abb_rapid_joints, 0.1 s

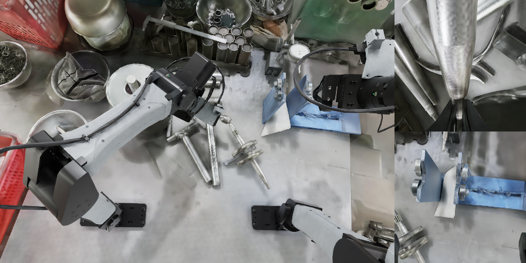R joints -12 77 97 -84 -7 -11, 274 -303 306, 46 2 -89, 1 -100 -2, 98. L joints -38 103 82 -50 -8 79, 332 29 120, 33 -9 -94, -84 43 -34, 9. Camera 53 -2 730, 30 2 -95, 2 -100 -1
T_ROB_R: MoveAbsJ [-12.4,76.5,97.1,-83.8,-7.0,-10.8], vmax, fine, tool0;
T_ROB_R: g_MoveTo 98.2;
T_ROB_L: MoveAbsJ [-38.3,102.9,82.0,-50.4,-7.5,79.0], vmax, fine, tool0;
T_ROB_L: g_MoveTo 8.6;

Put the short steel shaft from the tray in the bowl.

T_ROB_L: MoveAbsJ [-42.2,89.4,74.4,-58.1,-4.0,80.4], vmax, fine, tool0;
T_ROB_L: g_MoveTo 0.0;
